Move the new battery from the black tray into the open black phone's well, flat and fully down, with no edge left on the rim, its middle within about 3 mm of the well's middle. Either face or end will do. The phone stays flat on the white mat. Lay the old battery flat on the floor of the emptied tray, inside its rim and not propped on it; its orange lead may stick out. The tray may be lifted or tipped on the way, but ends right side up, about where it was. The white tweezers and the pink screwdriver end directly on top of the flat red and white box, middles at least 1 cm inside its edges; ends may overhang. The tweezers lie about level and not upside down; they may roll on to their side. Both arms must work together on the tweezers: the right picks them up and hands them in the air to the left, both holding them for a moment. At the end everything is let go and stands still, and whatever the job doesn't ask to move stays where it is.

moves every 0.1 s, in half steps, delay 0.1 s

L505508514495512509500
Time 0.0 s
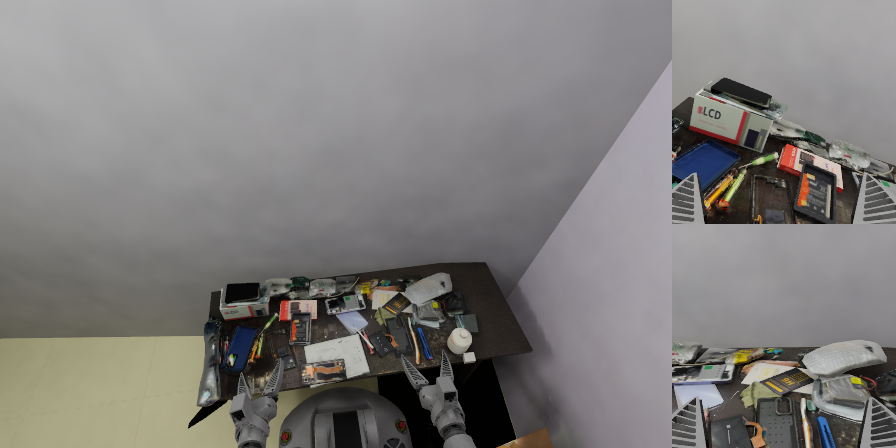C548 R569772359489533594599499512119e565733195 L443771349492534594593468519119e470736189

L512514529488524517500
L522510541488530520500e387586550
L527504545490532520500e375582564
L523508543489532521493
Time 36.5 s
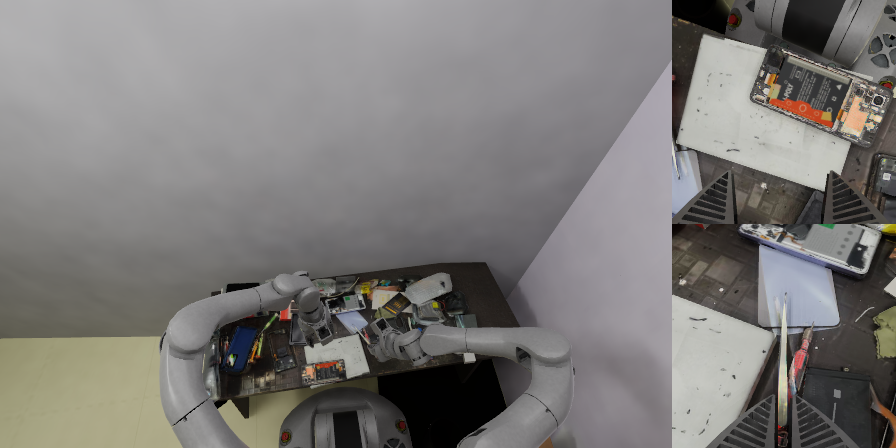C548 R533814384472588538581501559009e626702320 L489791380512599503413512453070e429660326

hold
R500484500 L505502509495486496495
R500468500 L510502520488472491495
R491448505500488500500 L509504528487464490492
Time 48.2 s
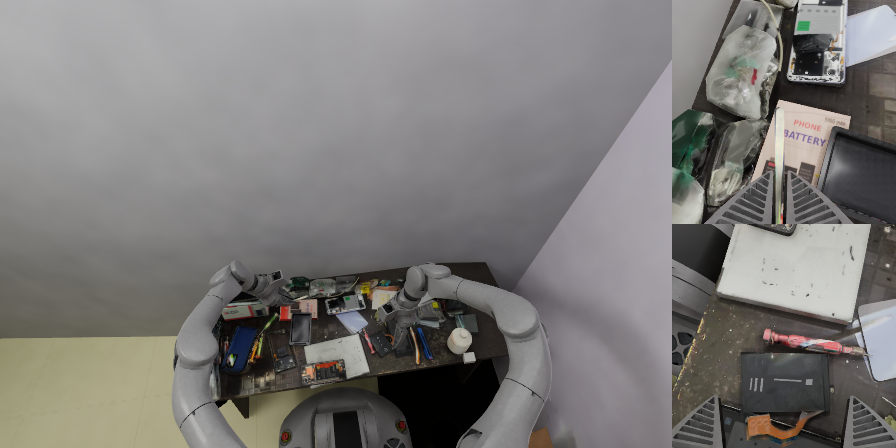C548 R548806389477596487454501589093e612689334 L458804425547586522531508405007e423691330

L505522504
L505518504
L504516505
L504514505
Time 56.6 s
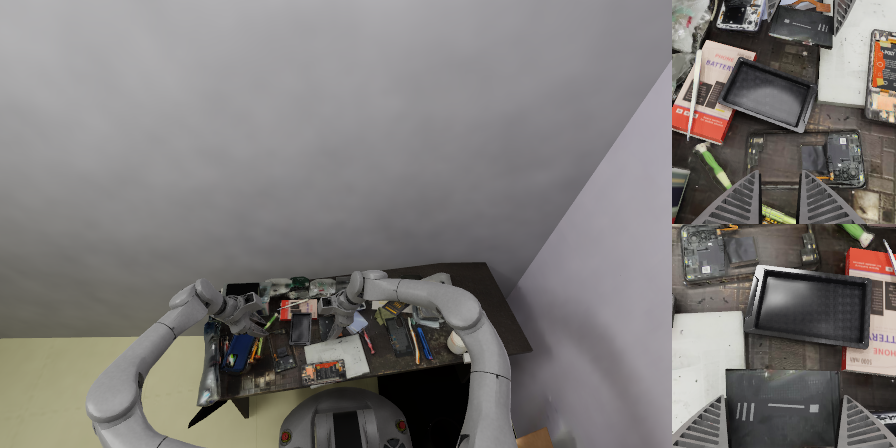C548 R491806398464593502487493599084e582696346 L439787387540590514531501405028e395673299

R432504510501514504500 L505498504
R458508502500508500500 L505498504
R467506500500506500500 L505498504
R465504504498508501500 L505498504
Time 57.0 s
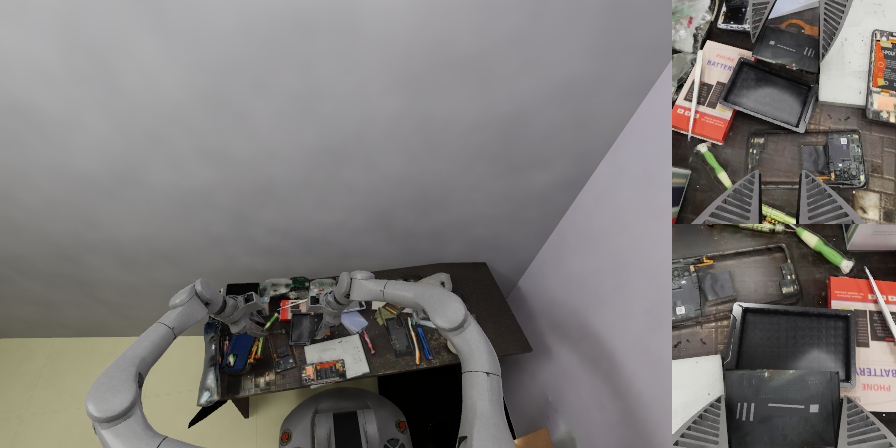C548 R480806400462592506493491599084e574698347 L438787388540590514531501405028e395673299

R467504503498508501500 L505498504
R476504501500506500500 L505498504
R479504499
R484502499500504500500
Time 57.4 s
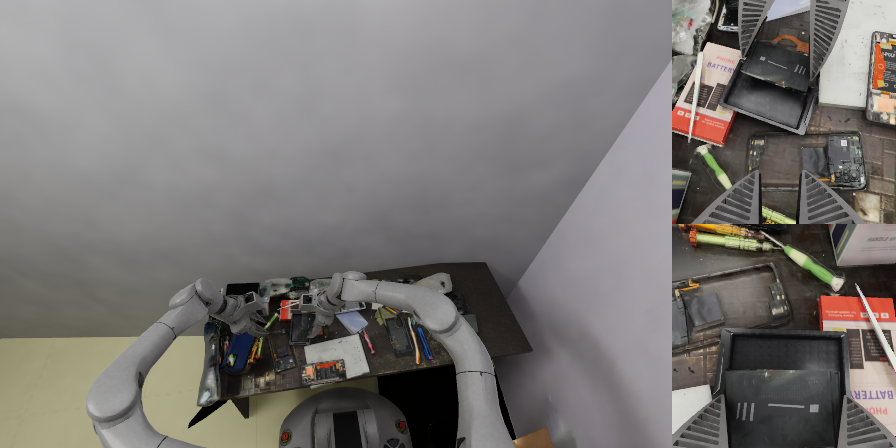C548 R474806401462592508497491600084e570700347 L439787388541590514531501405028e395672299

R486502498 Le506490505
R492502499498504501500 Le506490505
R492502499 L501490507
R493502501 L500494503
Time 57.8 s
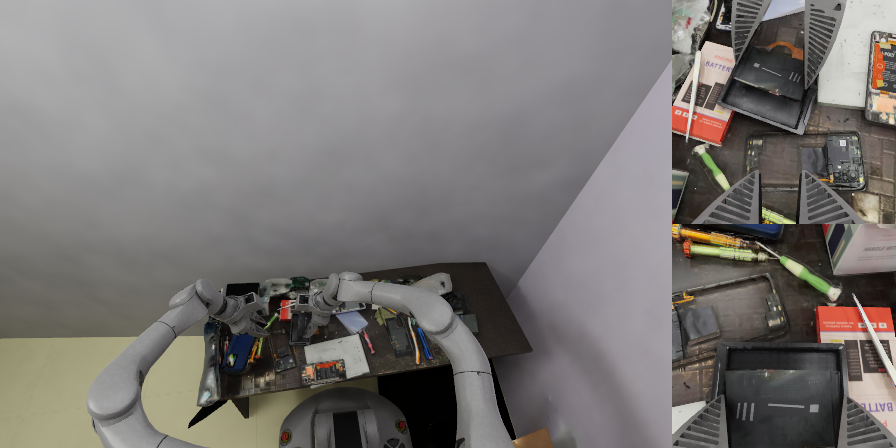C548 R472806401461592508499490600084e567701347 L439787388541590514531501405028e396672300

R490502500500504500500
R492502496
R499504496
R501504494
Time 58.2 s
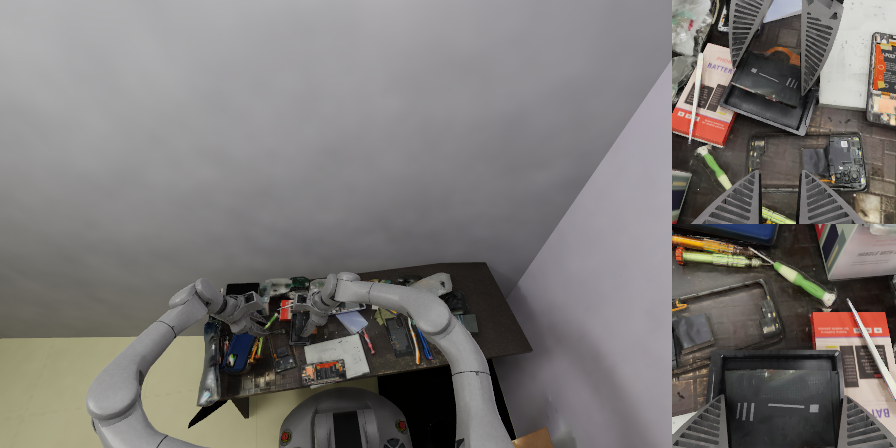C548 R470806402461591510501490599084e566702347 L439787388541590515531501405028e396671300

R502502496
R502502496
R503502498
R503502498
R502502496
R502502496
R503502498
R502502496
R502502496
R502502496
R502502496
R495510496
R487518500499498498500
R484520499
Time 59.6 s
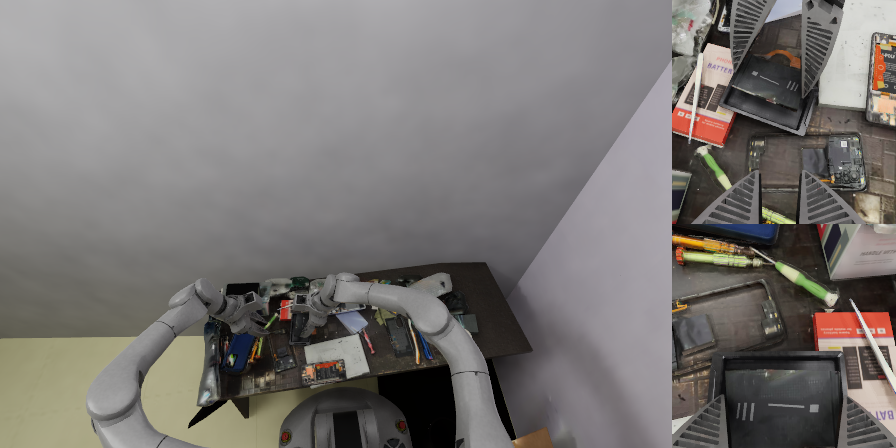C548 R469808402461592509501491600084e565703346 L439787388541590515531501405028e396671299

R487518500
R494514499500496500500
R500512500
R501514502
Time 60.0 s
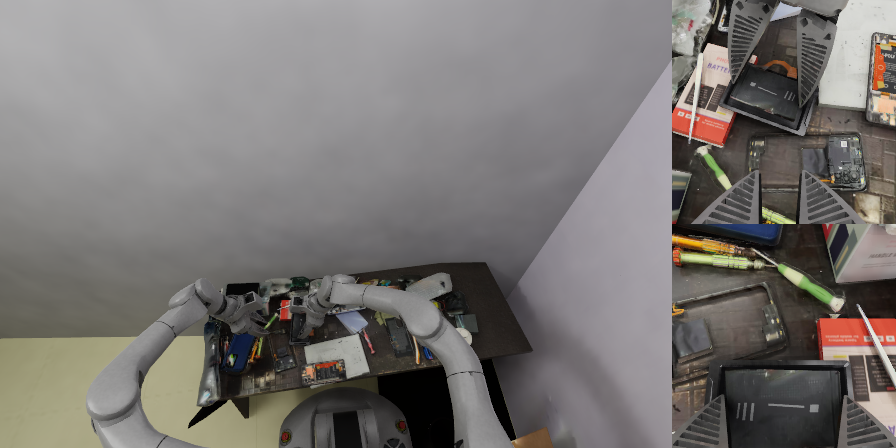C548 R467810402461592508499491600084e562705346 L439787388541590515531501405028e396671299

R501514502
R503512500
R504512499
R506512501
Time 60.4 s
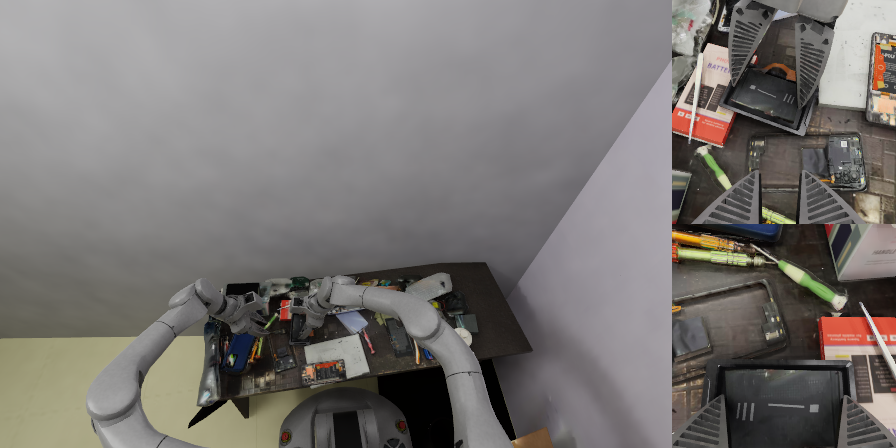C548 R467812401461592508499491600084e561706346 L439787388541590515531501405028e396671299

R505508504
R505504504
R504504502
R503504500
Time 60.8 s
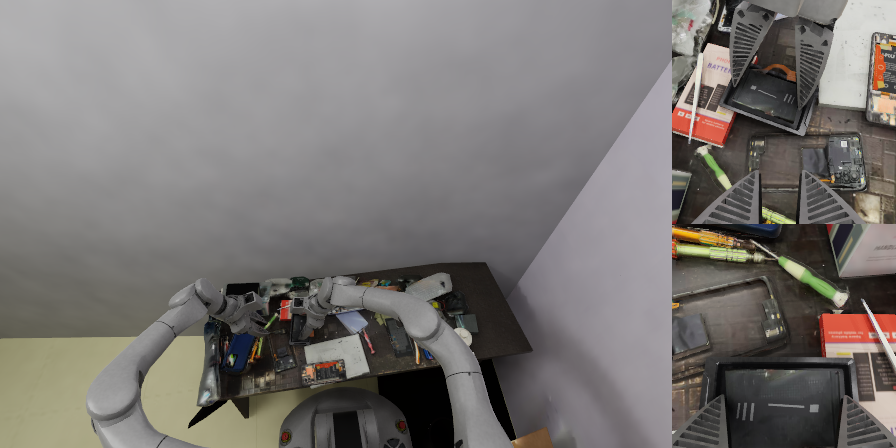C548 R467813402461592508499491600084e561707345 L439787388541590515531501405028e396671299

R503504500
R504502502
R504502502
R504502502
R504502502
R504502502
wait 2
R501500502500500500514
R500500500500500500506
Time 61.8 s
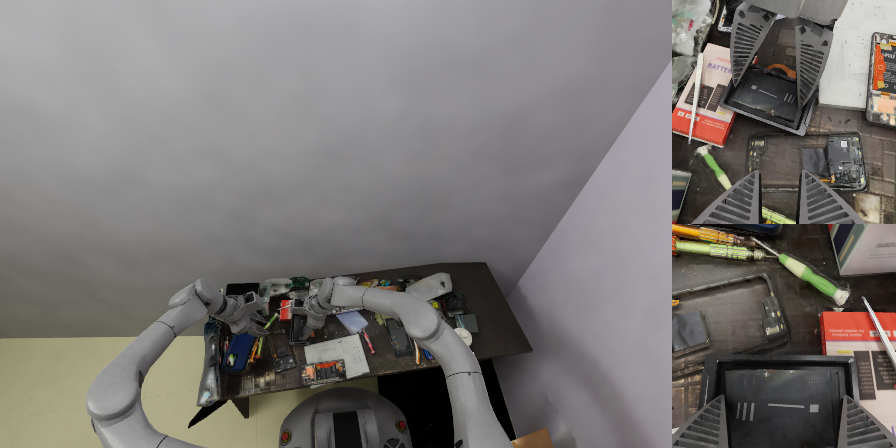C548 R467813402461592508499491600087e562707345 L439787388541590515531501405028e396671299

hold
hold
hold
hold
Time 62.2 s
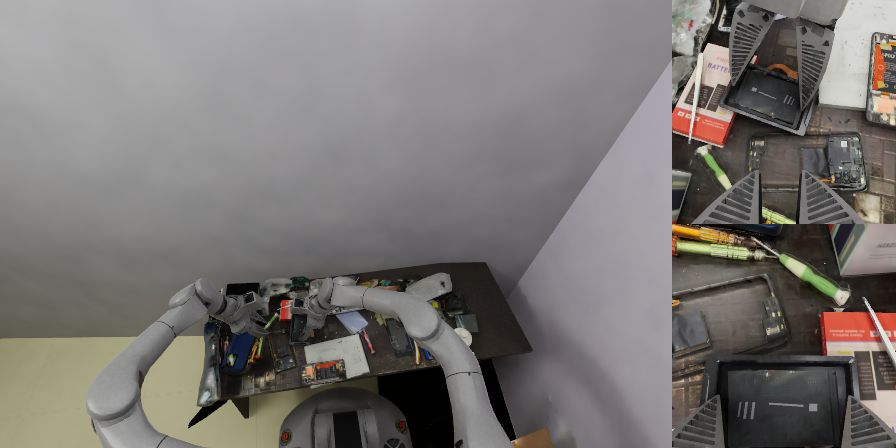C548 R467813402461592508499491600090e562706346 L439787388541590515531501405028e396671299

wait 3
R500490500
R502480499
R518454491498510501500
R532430483498520501500
R556448481498528501495
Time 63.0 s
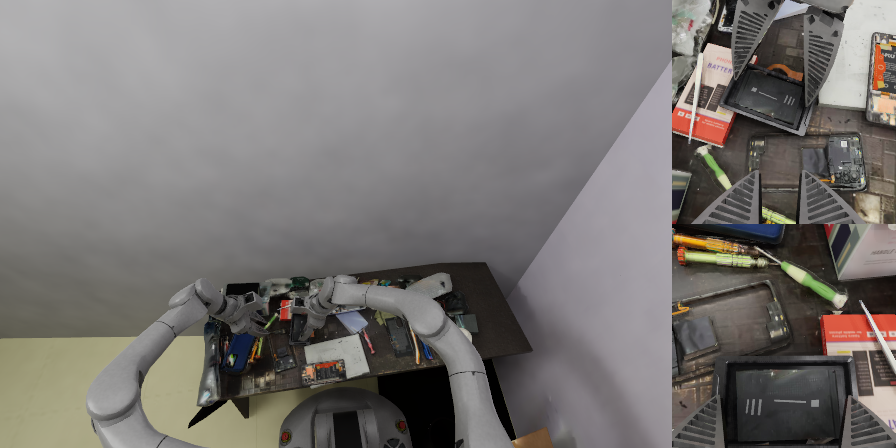C548 R470806399461591510505491600090e567702346 L439787388541590515531501405028e396671299

R571478480498534501495
R553498487498522501492
R551500484498522501490
R559502475497530502490
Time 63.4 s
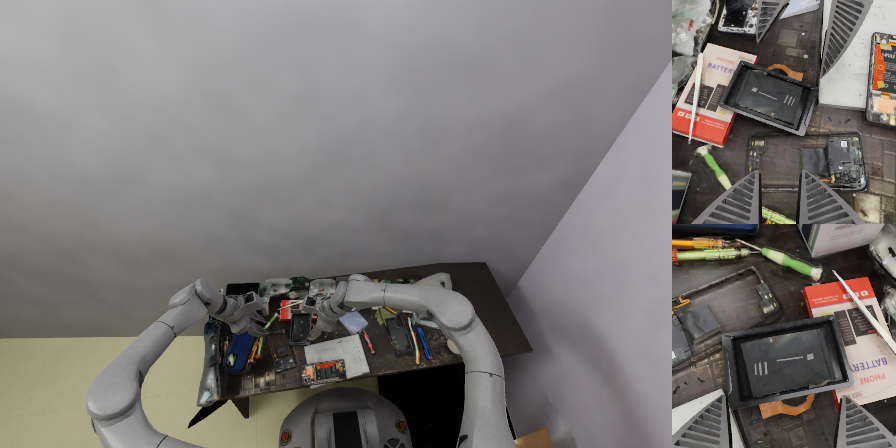C548 R480803397462591517523492597077e580699346 L439787388541590515531501405028e396671299

R546504482497522500495
R549502482498522501492
R557498476498530504493
R545502483498522501500
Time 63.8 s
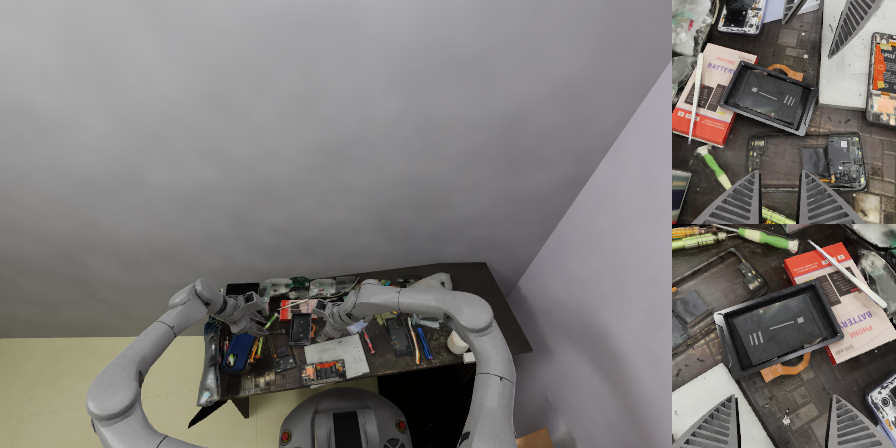C548 R491803392465591523541493591065e590701344 L439787388541590515531501405028e396671299

R542500485498522501493
R550498476498530504495
R538498483498522504500
R541498484498522504493
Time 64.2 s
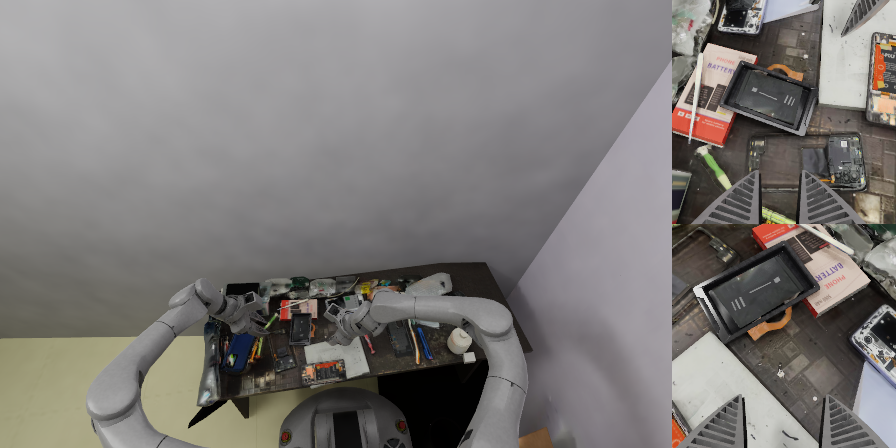C548 R500804389468591528555494583058e600703341 L439787388541590515531501405028e396671299

R555500480498530504495
R541502484500522503495
R544504481498524504492
R557502476497532502495
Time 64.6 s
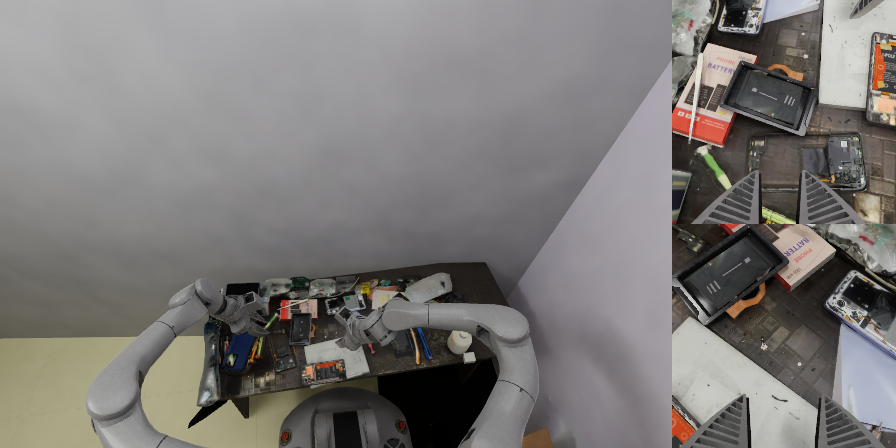C548 R508803386471590533569495573048e608704336 L439787388541590515531501405028e396671299

R544504481497522502500
R541502484498522504493
R558502477498530504492
R544504481498522501495e528488478
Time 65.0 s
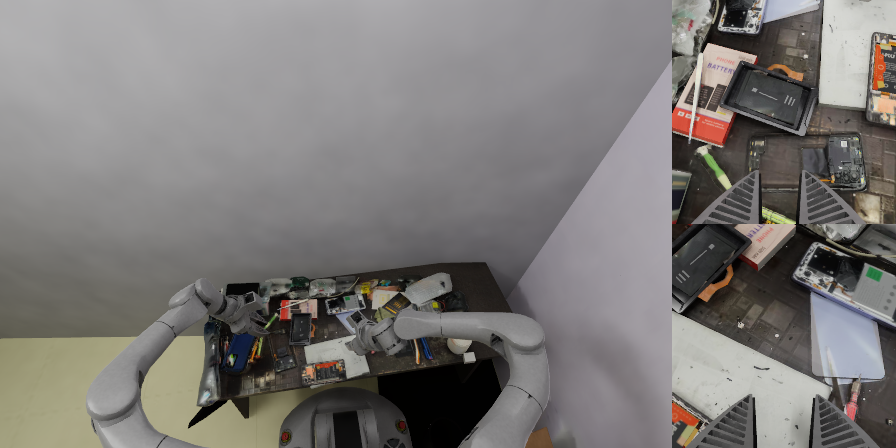C548 R519803382477590537581497558037e615705331 L439787388541590515531501405028e396671299

R538502483498520501493e524482482
R535490490500522503495
R540494487500524503500
R524500492500514503500
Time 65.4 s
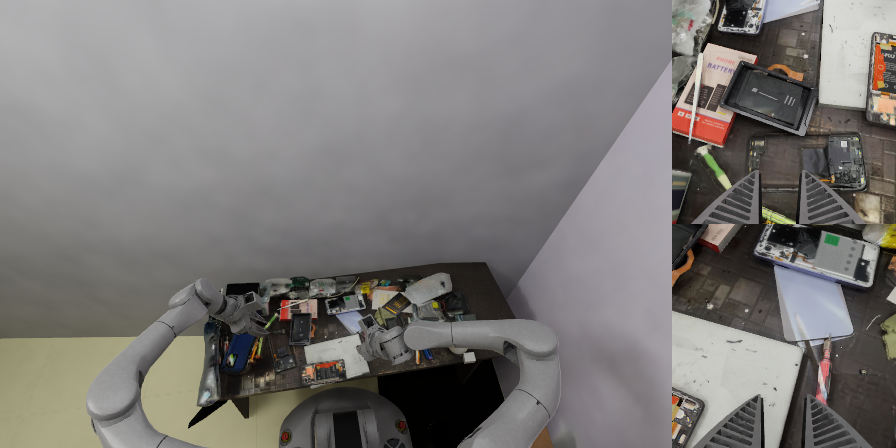C548 R527803379481590539589498546030e620703327 L439787388541590515531501405028e396671299

R520502490498512501495e511480491
R523502490498512501495e509474493
R514490499502510503494
R513492500502510503500
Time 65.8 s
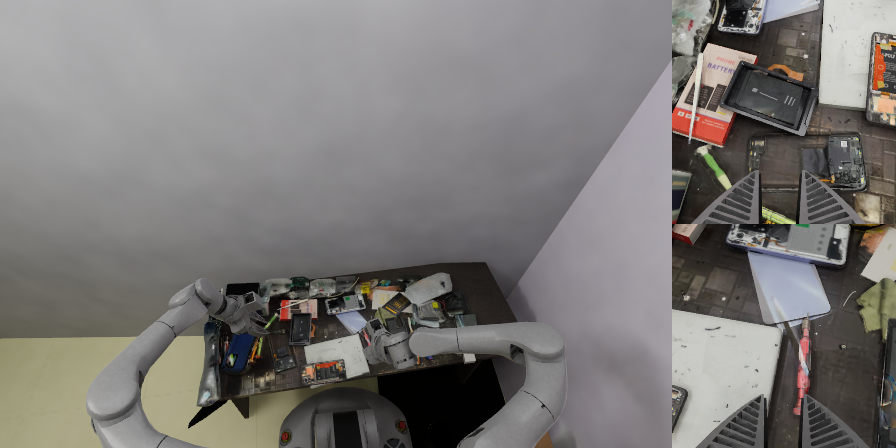C548 R531804377484590540592499539025e623701324 L439787388541590515531501405028e396671299

R513498497500508500500e505480496
R512500496498506501500e501474502
R504490502501506502500
R504492502501506502500
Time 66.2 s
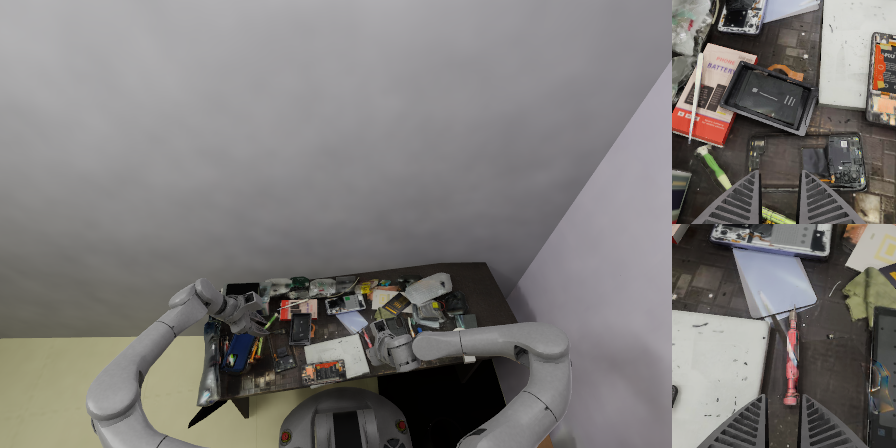C548 R534804376485590540594500535024e624699323 L439787388541590515531501405028e396671299

R508498497500506500500
R508500497e500474503
R503500498e498472504
R493490508
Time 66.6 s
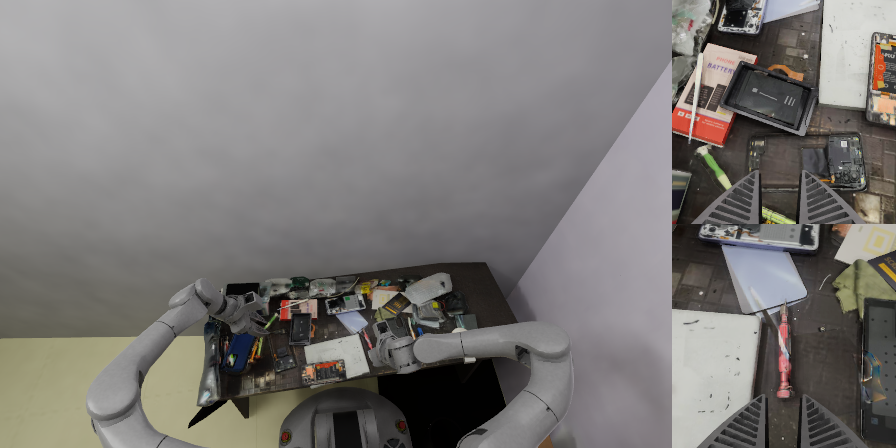C548 R536804375487591540595499532024e624697323 L439787388541590515531501405028e396671299

R495496504
hold
hold
Re495472506
Re485446514
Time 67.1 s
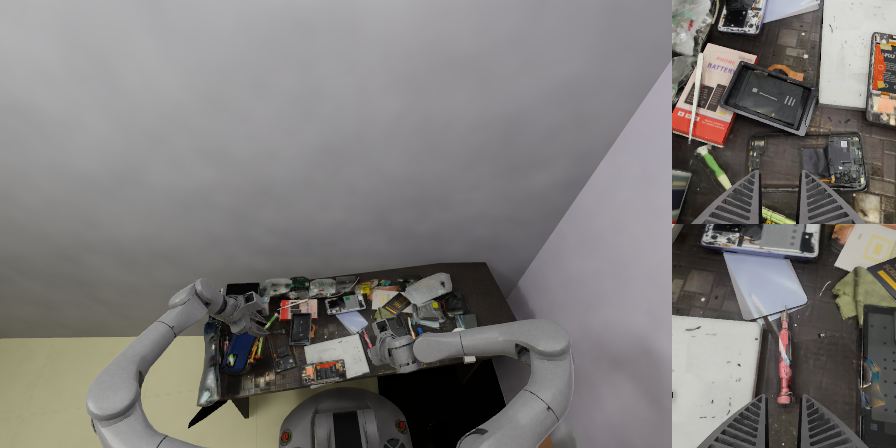C548 R536805375487591540595500532024e623693324 L439787388541590515531501405028e396671299

R495490509e478430520
R493486513e472428519
R494488512e468428520
R496490511e477450513
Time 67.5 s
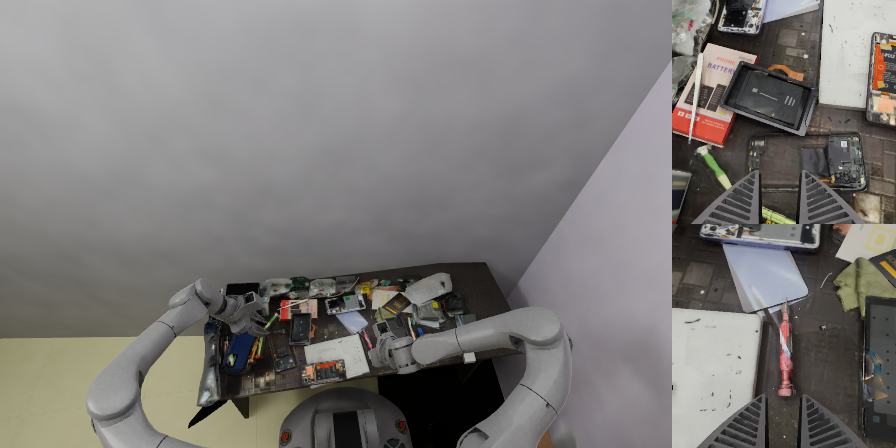C548 R536805375487591540595500532024e619683327 L439787388541590515531501405028e396671299

R495490509
R497496502
hold
hold
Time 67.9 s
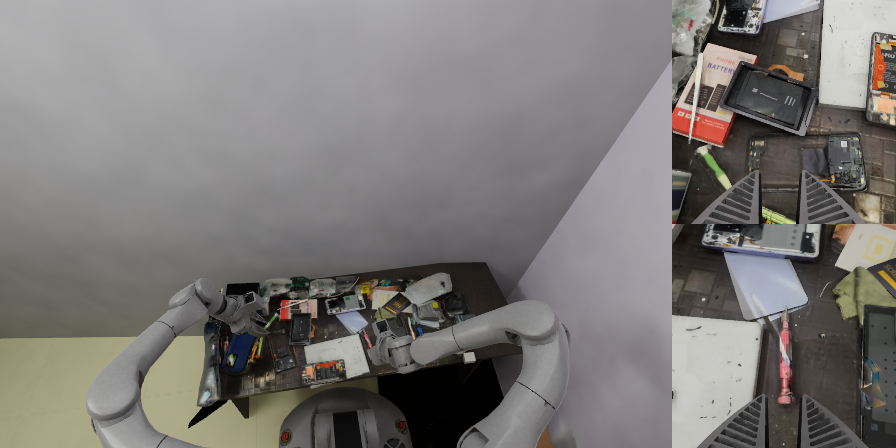C548 R535804376487590541595500532024e616679329 L439787388541590515531501405028e396671299

R493518521500498503500
R489532539
R492538542499496498500
R491528530e474506522
R493526521
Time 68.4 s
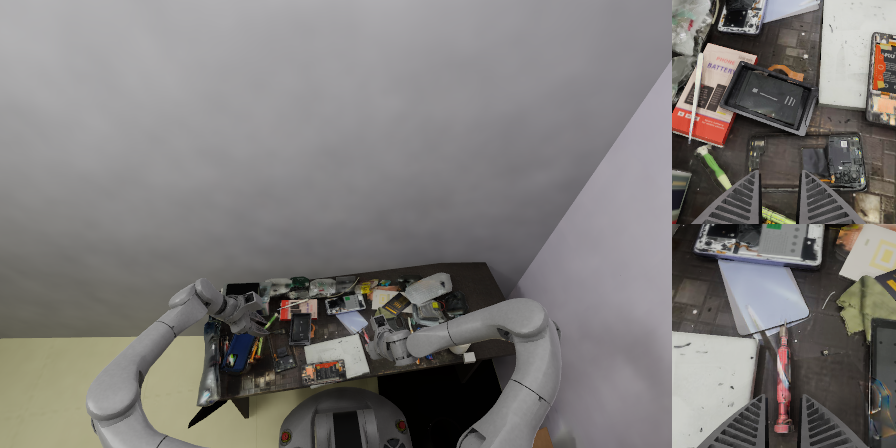C548 R533809384485590541594501533024e614681332 L439787388541590515531501405028e396671299

R495526514
R497524510
R493516511
R490512510
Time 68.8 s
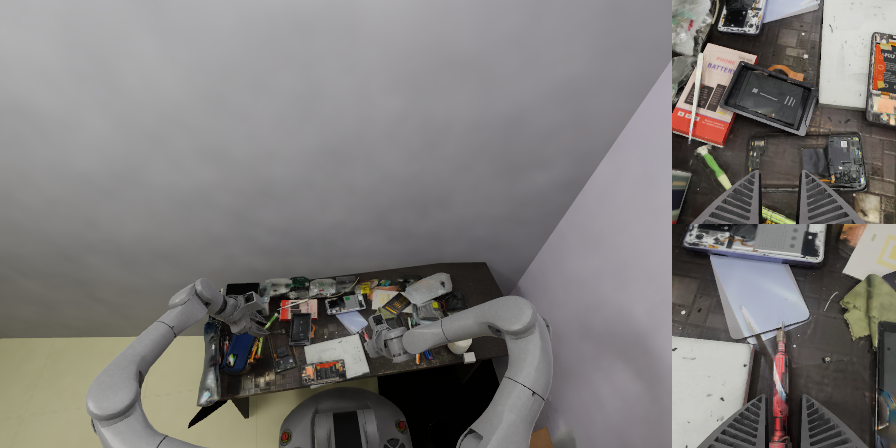C548 R533814386486590540594500534024e611683334 L439787388541590515531501405028e396671299

R493510508
R494508505
R495508504
R494508502
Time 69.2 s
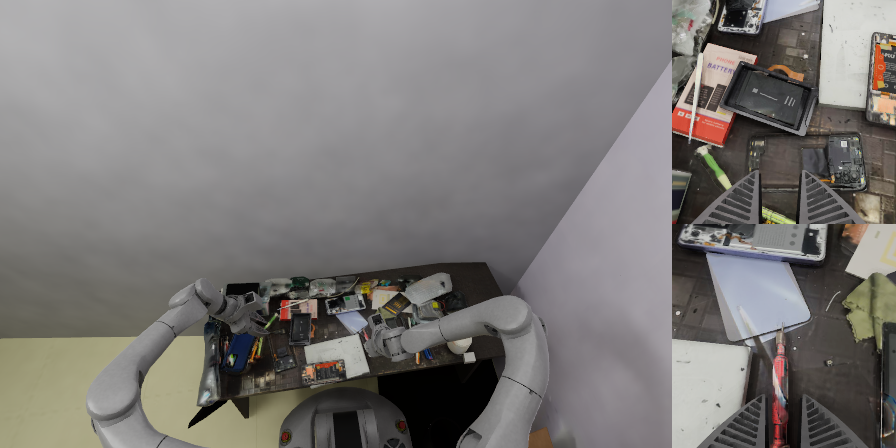C548 R533816387486591540594500534024e610684335 L439787388541590515531501405028e396671299

R494510502
R495506504
R497502502
R497498502501498502495
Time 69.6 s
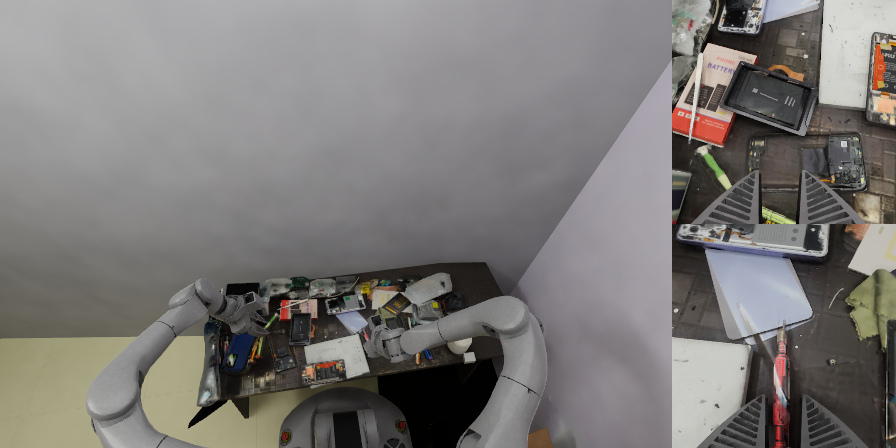C548 R533817387486591540594500534024e609685335 L439787388541590515531501405028e396671299

R496498501501498502495
R498500501500498500490
R500500503500500500491
R501500502500500500493
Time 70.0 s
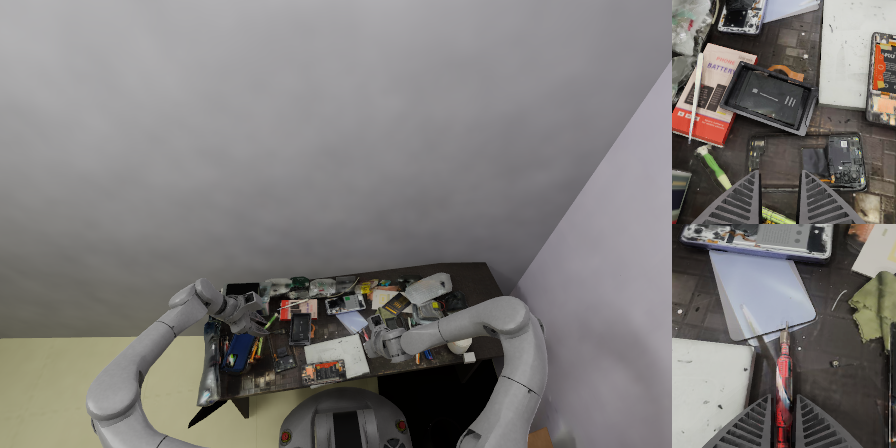C548 R532817387485590540594501534015e610685335 L439787388541590515531501405028e396671299

R500500500500500500495
R500500500500500500495
R500500500500500500505
hold
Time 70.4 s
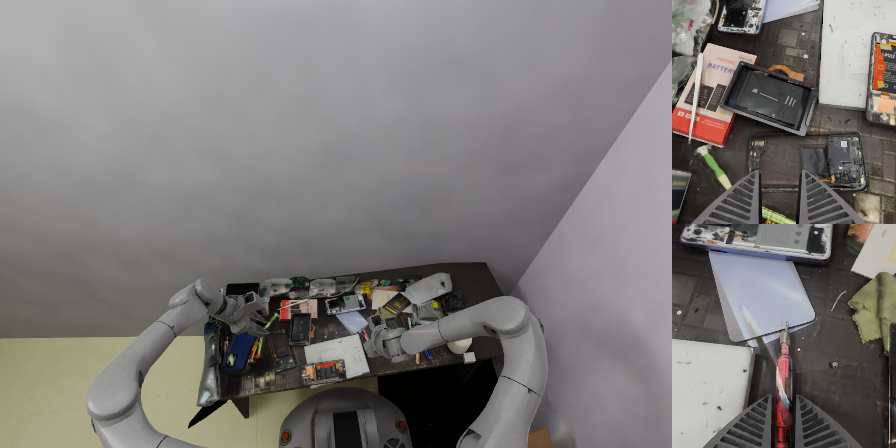C548 R532817387485590540594501534014e610685335 L439787388541590515531501405029e396671299

hold
hold
R500488500
R500476500
R489444509502492499500
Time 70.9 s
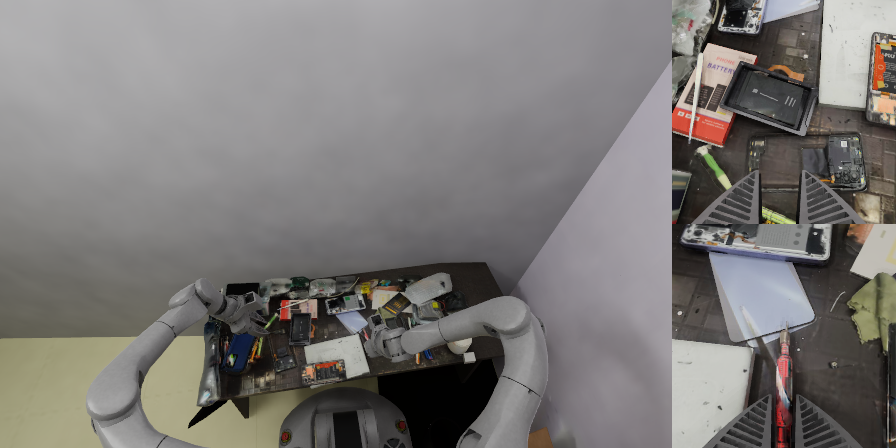C548 R533815387485590540594501534014e610683335 L439787388541590515531501405029e396671299

R478418517503484498500
R460436533504472499500
R452468540506466498500
R452490542506464495500
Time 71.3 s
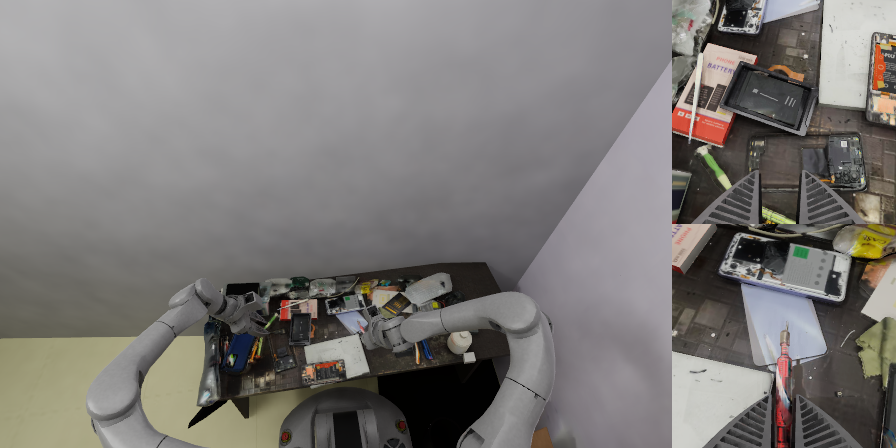C548 R526805392479590539587499549014e608677335 L439787388541590515531501405029e396671299

R449496539504462495500
R450500536504462495500
R450500536505462496500
R450500536505462496500
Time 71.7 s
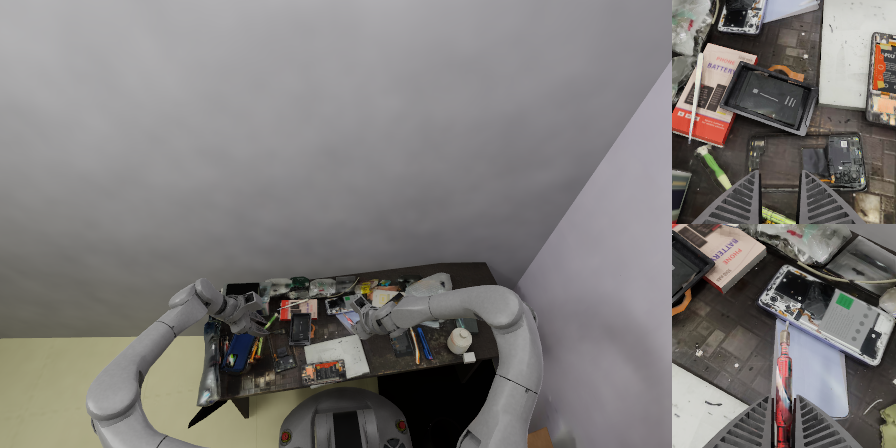C548 R516804400471589536571495570014e600675339 L439787388541590515531501405029e396671299

R451500538504464495500
R450502536504464495500
R449502535505464496500
R449502535505464496500
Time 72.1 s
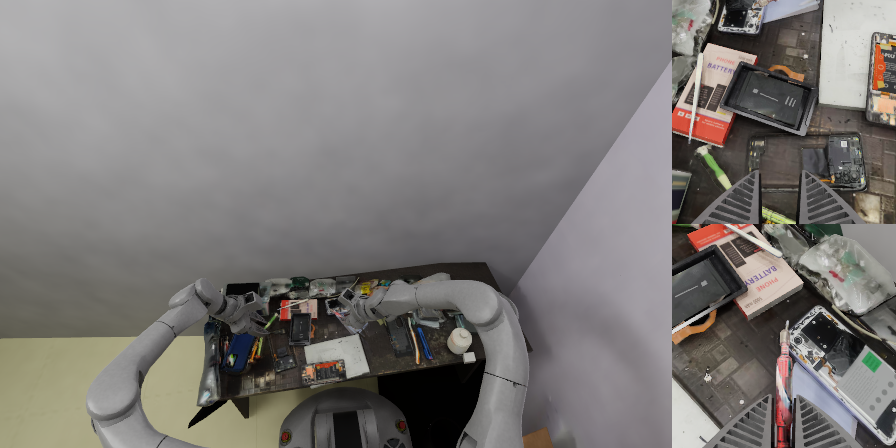C548 R506803408465588530551491586014e591677342 L439787388541590515531501405029e396671299

R449500535504462495500
R447500536504462495500
R448502538505464496500
R450502534506468498500
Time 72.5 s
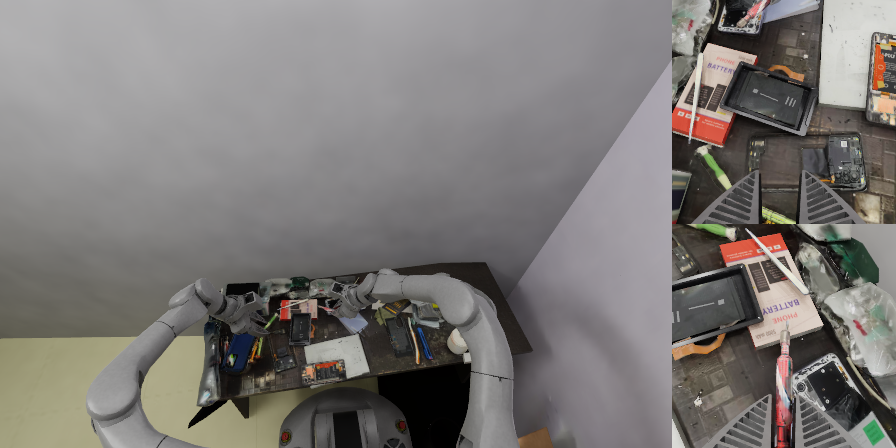C548 R496803415460589523526487596014e582680345 L439787388541590515531501405029e396671299

R458504528503472498500
R466504521503476498500
R480504513502486499500
R483504508502490499500
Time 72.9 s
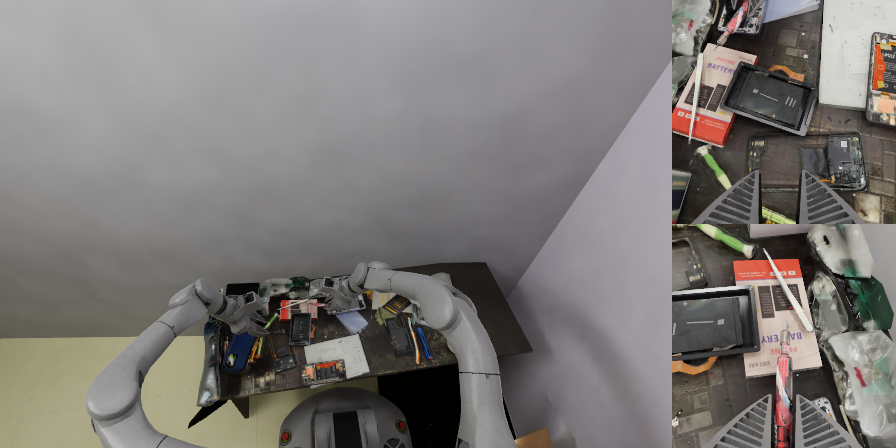C548 R490803420458589519511485598014e575686347 L439787388541590515531501405029e396671299

R483502511502488499500
R483502511502488499500
R486504508502490499500
R489504506502492499500
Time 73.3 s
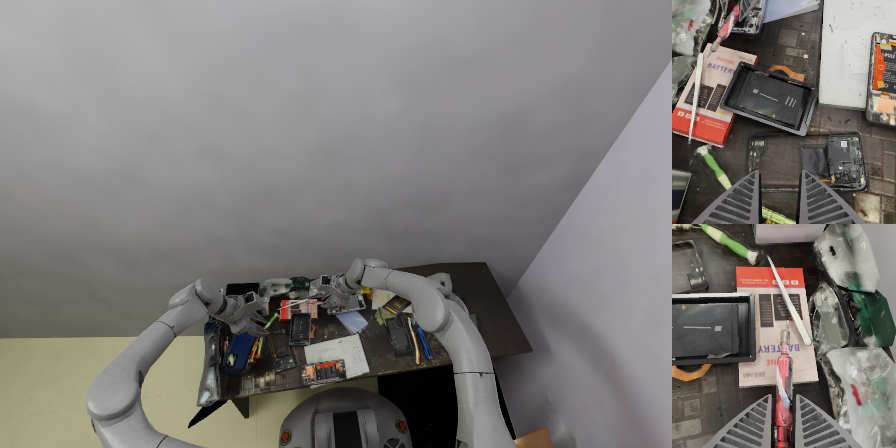C548 R487803422457589517504483599014e571689347 L439787388541590515531501405029e396671299

R489502506500492500500
R489502506500492500500
R489502506502492499500
R491504502502494499500
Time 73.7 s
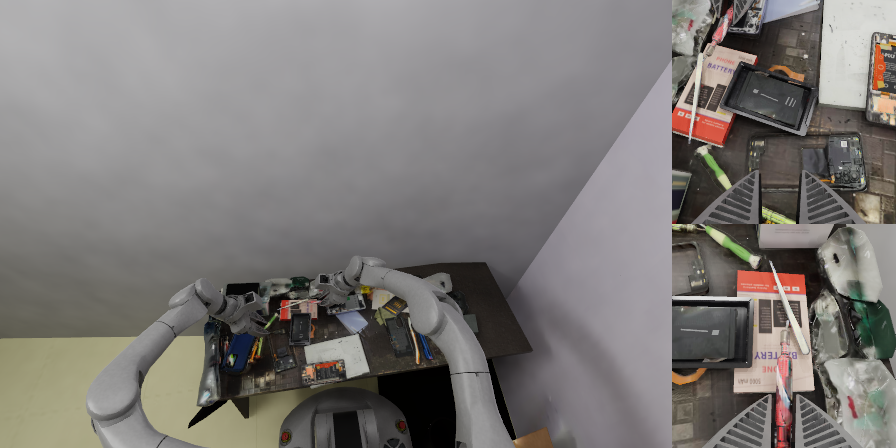C548 R486803423457589515499483599014e569691347 L439787388541590515531501405029e396671299

R496502501
hold
hold
hold
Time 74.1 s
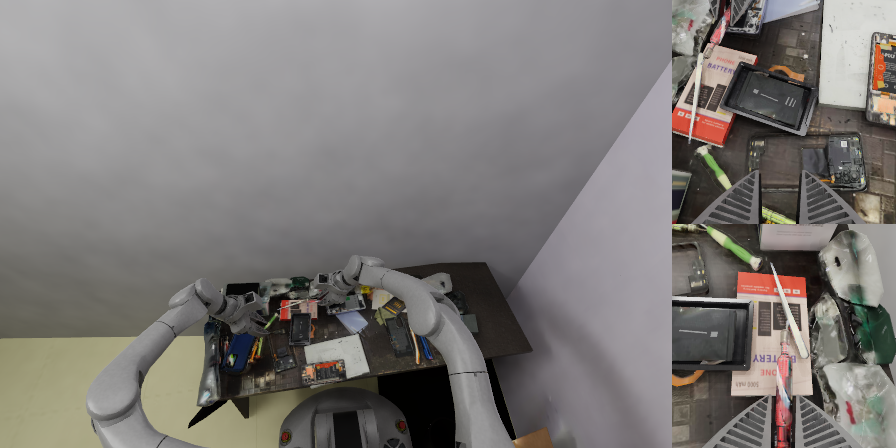C548 R485803423457589515498483598014e568693347 L439787388541590515531501405029e396671299

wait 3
R487514500
R476524498
R474528495
R476524496
R485520497
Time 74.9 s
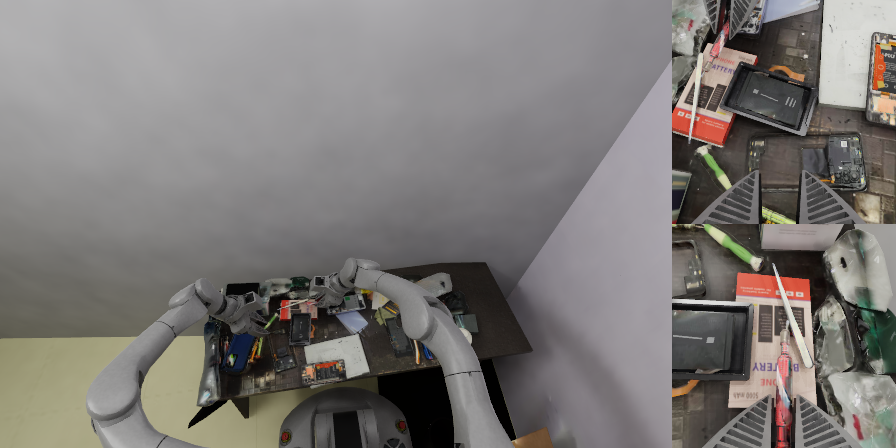C548 R481807424457589515498482598014e565697347 L439787388541590515531501405029e396671299

R490518497
R493514498
R496512498
R496510498
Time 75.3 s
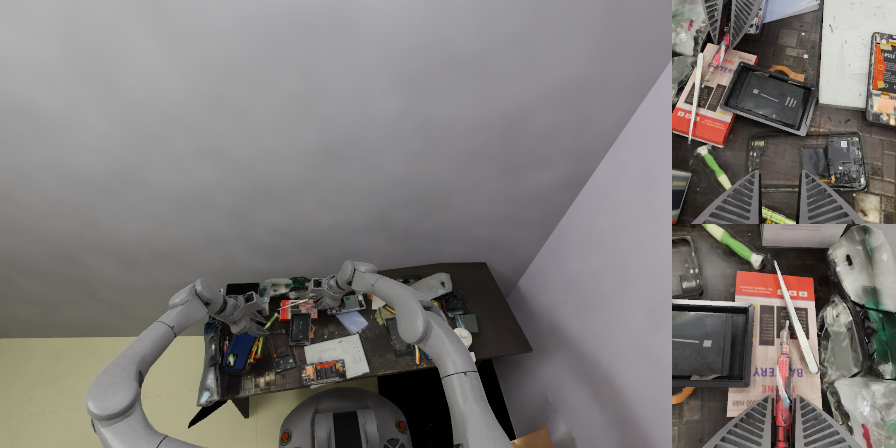C548 R480810424457589515498482598014e563701346 L439787388541590515531501405029e396671299

R497510500
R497510500
R499510498
R499506498
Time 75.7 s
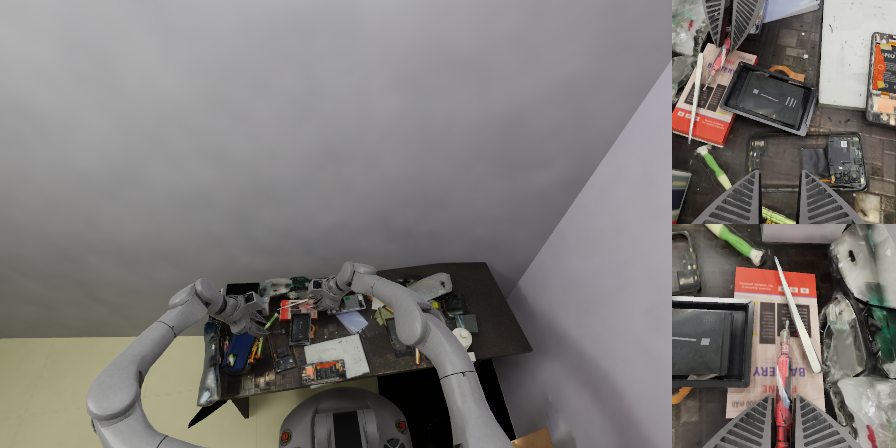C548 R480812423457589515498483598014e562703346 L439787388541590515531501405029e396671299

hold
hold
hold
R500500500500500500514
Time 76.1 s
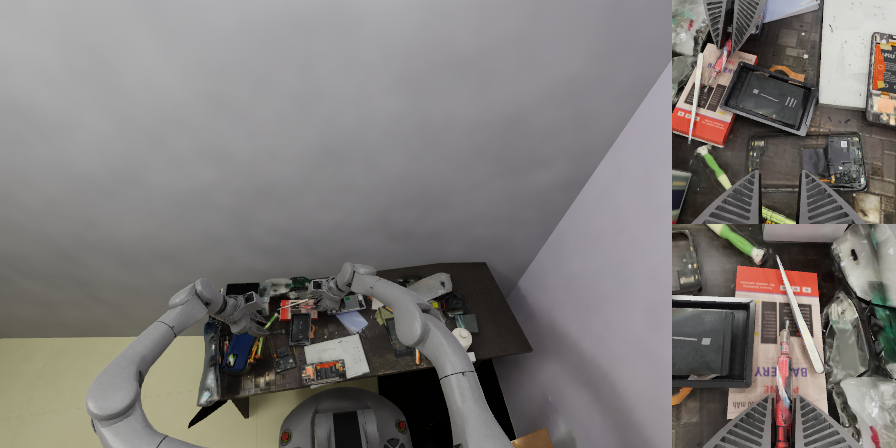C548 R480813423457589515498483598014e562703346 L439787388541590515531501405029e396671299

R500500500500500500507
hold
hold
hold
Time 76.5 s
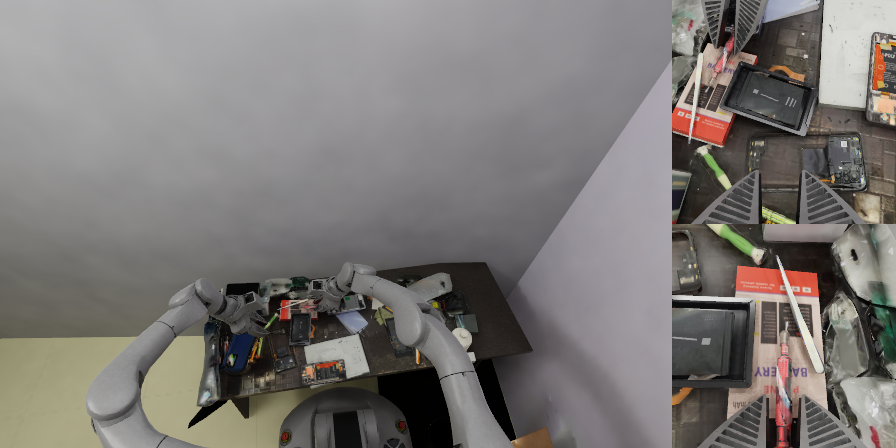C548 R480813423457589515498483598022e562703346 L439787388541590515531501405029e396671299

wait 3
R502494499
R506488498
R508480501
R510478503
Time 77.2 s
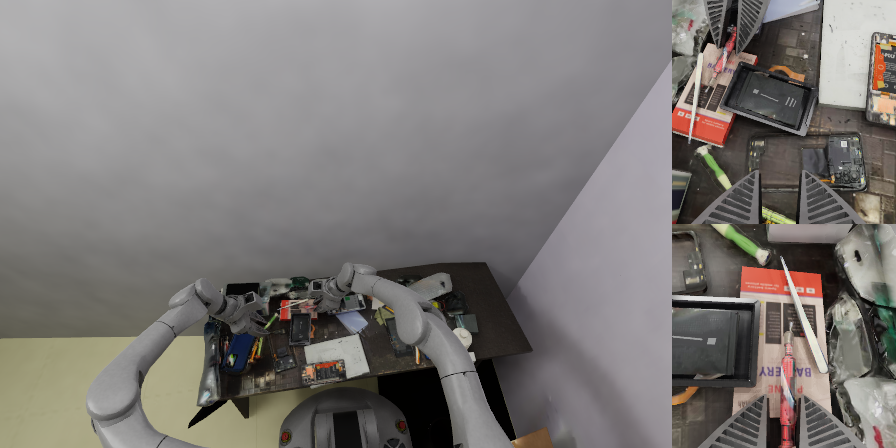C548 R480811422457589514497483598022e563700346 L439787388541590515531501405029e396671299

R516468501500500500504
R522456498
R524448499500502500508
R524446499501502502506
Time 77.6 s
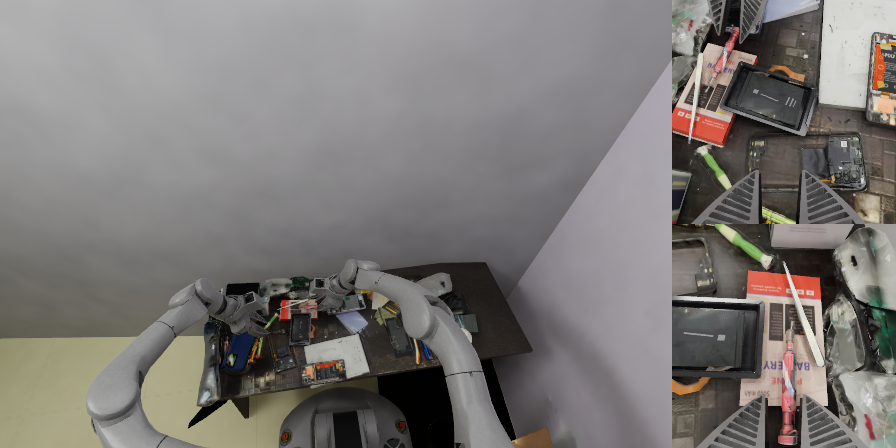C548 R483805421457589513496483599026e567694347 L439787388541590515531501405029e396671299

R518466501
R509484505
R502494503
R502496503
